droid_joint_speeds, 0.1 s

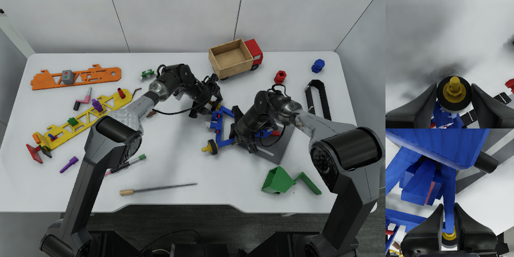R joints 21 117 -68 24 47 74, 318 -116 35, -9 30 -95, -94 -33 -2, 14. L joints -28 145 -120 -33 54 -66, 444 -59 35, 4 -53 -84, 79 -50 35, 50. Camera 2 -3 847, 40 2 -92, 1 -100 -2

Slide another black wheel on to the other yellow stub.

[0.00, 0.00, 0.00, 0.00, 0.00, 0.00, 1.00, 0.00, 0.04, -0.12, 0.03, 0.06, -0.05, 0.37]
